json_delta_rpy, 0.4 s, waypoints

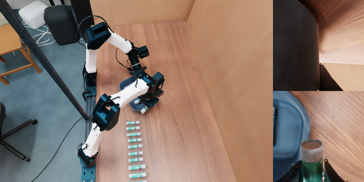R 351 10 104, 9 -6 -99, 63 -77 11, 22. L 342 207 58, 28 -70 -66, 87 47 -13, 4. Camera 242 -423 1034, 5 50 -87, 99 -10 -1

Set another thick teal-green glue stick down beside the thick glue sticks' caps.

{"right": {"position": {"x": 5.5, "y": -163.1, "z": 2.2}, "rotation": {"roll": 0.5, "pitch": 2.4, "yaw": 23.8}, "grip": 0.19}, "left": {"position": {"x": -3.0, "y": -0.9, "z": -3.9}, "rotation": {"roll": 0.5, "pitch": 0.8, "yaw": -0.3}, "grip": 0.00}}
